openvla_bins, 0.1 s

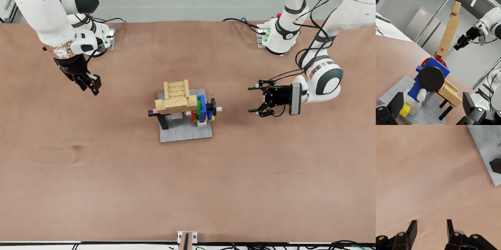R -357 -129 725, -4 49 87, 92 37 -16, 48. L 247 -101 814, -99 12 -1, -11 -94 -32, 89. Camera 932, -2 -34 -94

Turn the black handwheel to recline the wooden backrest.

128 128 128 128 128 128 138 128 128 128 128 128 128 255
